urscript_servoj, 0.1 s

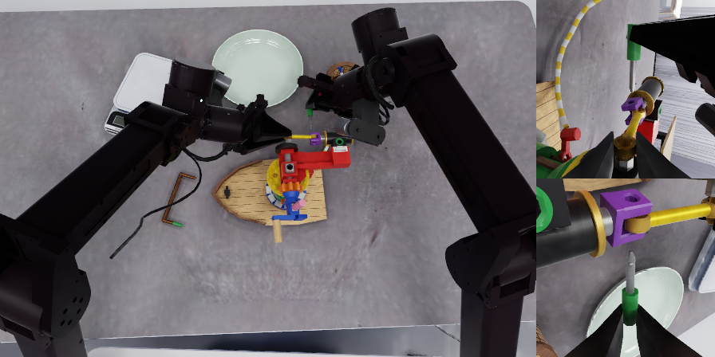R joints 18 134 128 -61 -26 -155, 495 -68 133, 18 54 -82, -3 84 54, 9. L joints -21 122 94 -19 55 -48, 430 -14 144, 4 -91 -41, 5 -41 91, 15. Camera 148 13 748, 32 0 -95, 0 -100 0
servoj([0.3143, 2.3351, 2.2423, -1.0647, -0.4604, -2.7127]) # right
rq_move(229) # right
servoj([-0.3704, 2.1269, 1.6373, -0.3352, 0.9653, -0.8343]) # left
rq_move(213) # left

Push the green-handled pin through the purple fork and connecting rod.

rq_move(255) # right
servoj([-0.3828, 2.1313, 1.6971, -0.4605, 0.9050, -0.7843]) # left
rq_move(255) # left
